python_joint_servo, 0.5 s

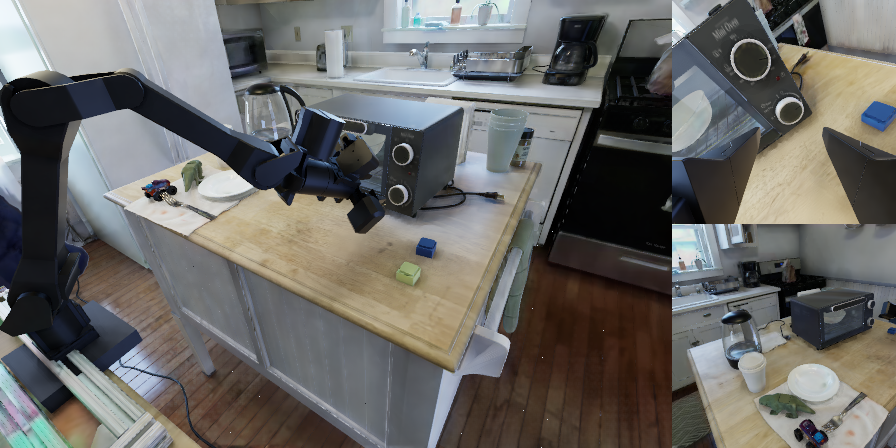R joints -39 116 73 15 -17 22, 470 -313 115, 84 -31 -44, -50 -73 -46, 57. Camera -54 -561 413, 70 46 -55, 51 -86 -5
arm.servo_j([-0.678, 2.018, 1.280, 0.258, -0.295, 0.383])
arm.gripper.move(0.057)

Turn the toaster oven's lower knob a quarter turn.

arm.servo_j([-0.679, 1.985, 1.246, 0.262, -0.288, 0.389])
